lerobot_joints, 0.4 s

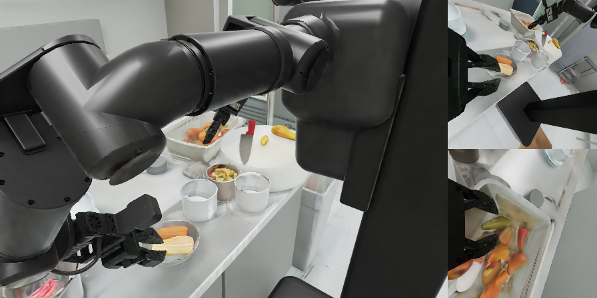R joints -49 -43 59 -79 -58 47 4, 563 -213 74, 43 31 -85, 54 -84 -4, 57. L joints -17 95 -64 -86 -13 -60 -11, 203 360 145, 4 -69 -72, -80 41 -44, 21. Camera -227 663 685, 54 -69 -48, -79 -61 -1
{"right_j1.pos": -48.8, "right_j2.pos": -43.1, "right_j3.pos": 59.5, "right_j4.pos": -79.3, "right_j5.pos": -58.3, "right_j6.pos": 47.4, "right_j7.pos": 4.4, "right_grip.pos": 61, "left_j1.pos": -17.2, "left_j2.pos": 94.9, "left_j3.pos": -64.3, "left_j4.pos": -86.4, "left_j5.pos": -13.2, "left_j6.pos": -59.6, "left_j7.pos": -11.1, "left_grip.pos": 22}

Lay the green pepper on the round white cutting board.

{"right_j1.pos": -49.6, "right_j2.pos": -41.7, "right_j3.pos": 60.7, "right_j4.pos": -76.8, "right_j5.pos": -56.8, "right_j6.pos": 46.8, "right_j7.pos": 6.7, "right_grip.pos": 62, "left_j1.pos": -17.2, "left_j2.pos": 94.9, "left_j3.pos": -64.3, "left_j4.pos": -86.4, "left_j5.pos": -13.2, "left_j6.pos": -59.6, "left_j7.pos": -11.1, "left_grip.pos": 22}
